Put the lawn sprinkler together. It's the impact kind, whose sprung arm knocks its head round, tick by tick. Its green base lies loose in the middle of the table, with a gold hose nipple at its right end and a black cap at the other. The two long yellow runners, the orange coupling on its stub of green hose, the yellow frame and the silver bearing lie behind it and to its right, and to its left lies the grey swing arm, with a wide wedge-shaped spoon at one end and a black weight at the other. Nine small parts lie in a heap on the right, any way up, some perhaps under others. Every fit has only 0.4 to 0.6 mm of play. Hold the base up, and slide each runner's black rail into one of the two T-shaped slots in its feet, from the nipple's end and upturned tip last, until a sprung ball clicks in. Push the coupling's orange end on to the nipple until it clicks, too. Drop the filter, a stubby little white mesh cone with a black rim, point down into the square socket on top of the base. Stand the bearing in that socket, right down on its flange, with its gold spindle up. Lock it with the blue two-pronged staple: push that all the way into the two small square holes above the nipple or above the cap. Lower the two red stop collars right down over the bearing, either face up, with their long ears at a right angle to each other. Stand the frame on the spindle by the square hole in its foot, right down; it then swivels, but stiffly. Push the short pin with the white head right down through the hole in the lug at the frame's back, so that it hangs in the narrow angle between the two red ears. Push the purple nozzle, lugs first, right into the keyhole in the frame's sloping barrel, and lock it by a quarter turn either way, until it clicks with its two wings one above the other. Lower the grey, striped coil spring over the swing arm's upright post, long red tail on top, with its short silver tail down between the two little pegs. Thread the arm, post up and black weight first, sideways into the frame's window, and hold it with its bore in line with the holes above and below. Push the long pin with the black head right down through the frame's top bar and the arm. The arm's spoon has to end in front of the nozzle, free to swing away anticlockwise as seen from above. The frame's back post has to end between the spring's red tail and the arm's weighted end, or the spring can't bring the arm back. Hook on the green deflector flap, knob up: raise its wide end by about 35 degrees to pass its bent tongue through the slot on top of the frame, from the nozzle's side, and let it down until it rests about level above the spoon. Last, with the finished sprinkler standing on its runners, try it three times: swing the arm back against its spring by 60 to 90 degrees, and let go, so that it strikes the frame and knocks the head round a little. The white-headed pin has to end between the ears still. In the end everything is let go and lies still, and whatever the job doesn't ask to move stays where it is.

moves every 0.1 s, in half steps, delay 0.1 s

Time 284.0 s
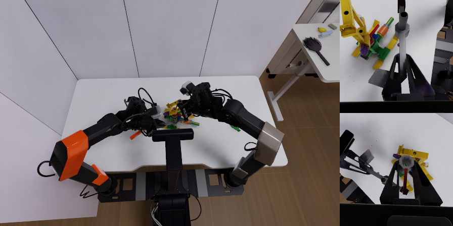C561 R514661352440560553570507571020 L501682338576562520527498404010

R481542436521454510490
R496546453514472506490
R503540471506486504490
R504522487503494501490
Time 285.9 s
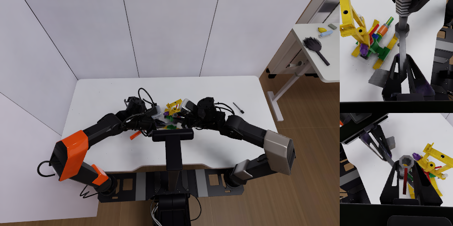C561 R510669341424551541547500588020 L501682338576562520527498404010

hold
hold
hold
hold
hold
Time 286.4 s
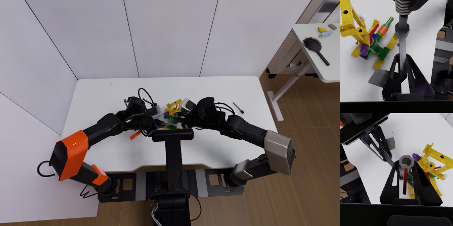C561 R510668341424550541547500588020 L501682338576562520527498404010

hold
R500502500502504499490
R502504499504506500490
R500508496
R499510494502502499490
R500506496
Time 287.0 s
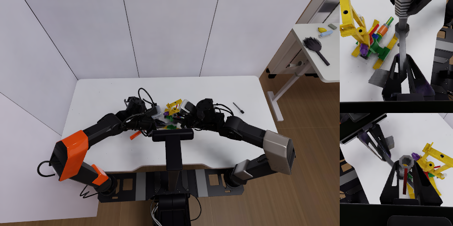C561 R510670341425551543549498587020 L501682338576562520527498404010

R503506496
R504506498
R504508498
R504508498
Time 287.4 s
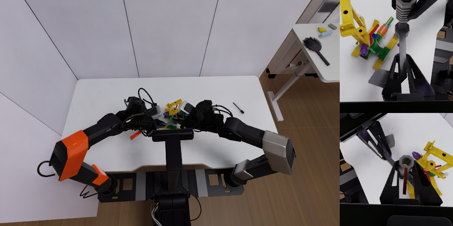C561 R510671341426551544549497587020 L501682338576562520527498404010

R504510498
R504510498
R502508499
R504506498
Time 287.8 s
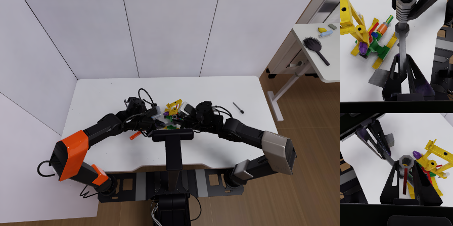C561 R510672341425550544549497587020 L501683337575563520528498404010

R504506498
R504504498
R504504498
R502504499
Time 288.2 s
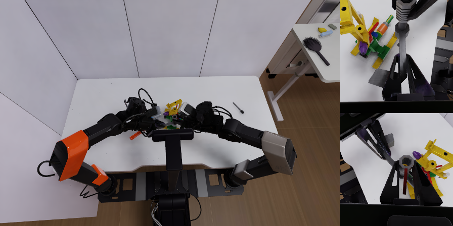C561 R510672341425550544549497587020 L501683337575563520528498404010

R502504499
hold
hold
hold
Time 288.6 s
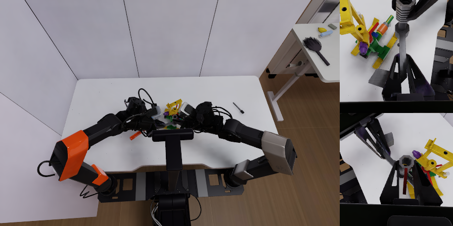C561 R510673341426550544550497587020 L501683337575563520528498404010

hold
R500502500500500500507
R501506502
R501516502498500501500
R501520502
R501516502
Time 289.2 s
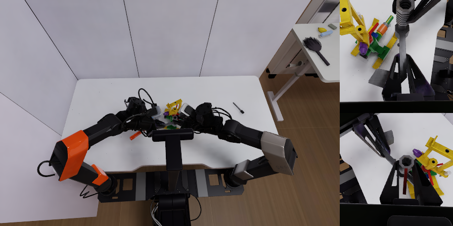C561 R510675341426550544550497587020 L501683337575563520528498404010

R501514502
R501514502
R500516500
R500516500
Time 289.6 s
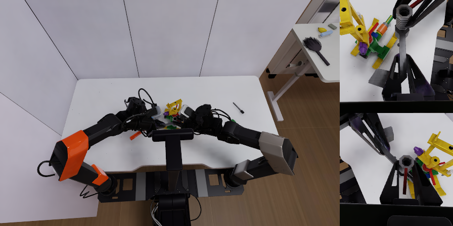C561 R510677341426550544550498587020 L501683337575563520527498404010

R501514502
R501510502
R501506502
hold
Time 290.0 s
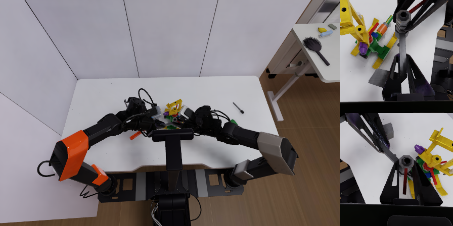C561 R510679341426550544550498586020 L501683337575563520527498404010

hold
R501502502500500500514
R498502501500498500510
R499502503500500500505
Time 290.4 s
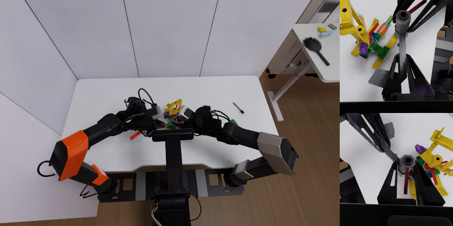C561 R510679341425550544549498587027 L501683337575562520528498404010

R501500502
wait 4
R512492494
R525484487
R537460485498504501500
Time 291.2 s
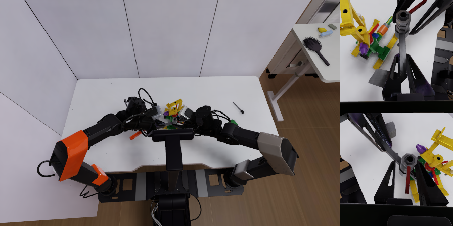C561 R511679340425550543549498587030 L501683337575562520528498404010

R544442489495506503500
R545410509486518507500
R542390526480526508500
R547384530478530509500 L501512511501488502490
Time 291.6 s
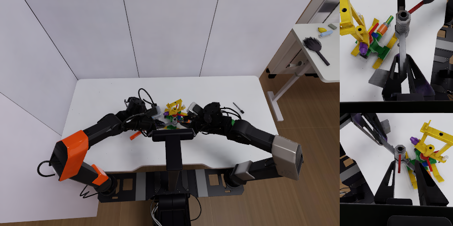C561 R519670339429555544556506582030 L501683337575563520528498404010

R553398529476532510500 L504524521500476504490
R551444539469538509500 L504536525500464504490
R543480552467544510500 L504544525500456504490
R540510560464546509500 L504538516502462504490
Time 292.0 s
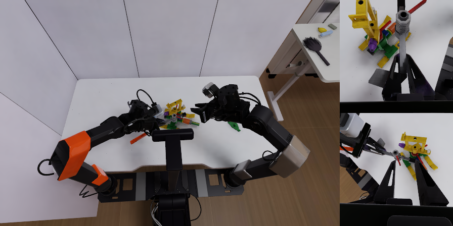C561 R530653344436559550573525564030 L501686343568563537547500412010

R541518562463546510500 L505528509501472502490
R546518559465548511500 L504516503500486500490
R550516558466550513500 L504506500
R551518552466548513500
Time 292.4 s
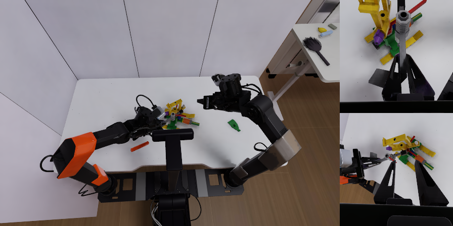C561 R538656354448567552585543529030 L501691345560564548562501421010

R555516550469548514500
R556518548470550516500
R559518544470550516500
R560516539470550516500
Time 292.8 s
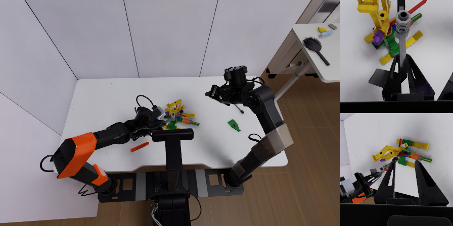C561 R548659362458574552583555489030 L501691345560564548562501421010

R562516538471552517500
R561522536473552518500
R562526533473552518500
R564532528473550518500
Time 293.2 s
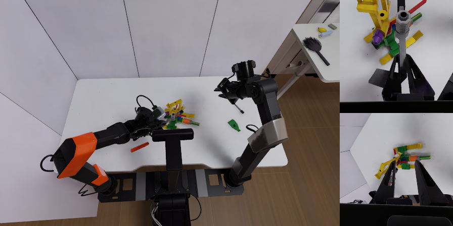C561 R560663368467580550565558451030 L501692345560564548562501421010

R566534527475552517500
R568536523475552517500
R567538517474552520500
R570540514474554520500
